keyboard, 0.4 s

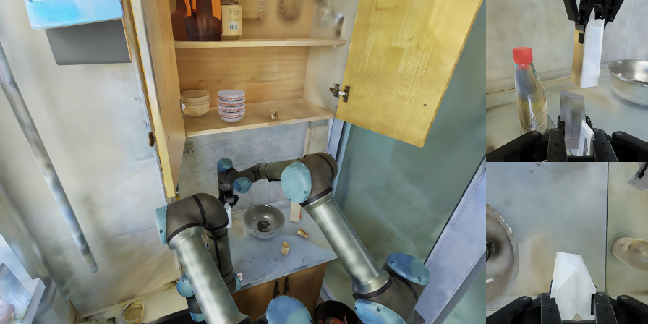R -92 859 1002, -3 100 10, -95 0 -31, 34. L -163 937 819, 15 36 92, 99 -1 -16, 23. Camera 1055, 0 49 87, 100 0 0

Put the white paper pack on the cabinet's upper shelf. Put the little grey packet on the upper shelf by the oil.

R> d1 r2 s1 j1 x34 L> d1 f3 x23
